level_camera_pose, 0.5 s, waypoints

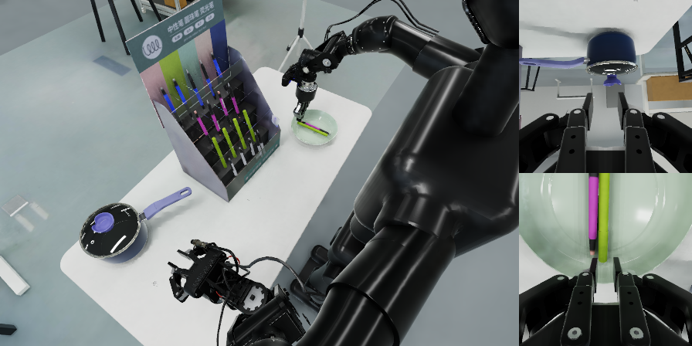R 170 808 809, -3 100 2, -50 0 -87, 20. L -192 651 182, -75 49 44, -52 -4 -85, 30. Camera 860, 0 84 55, 100 0 0
R542702452497600502450500413020 L452663295425549544448496415030

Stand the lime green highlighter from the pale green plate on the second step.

R542708452497600502450500413018
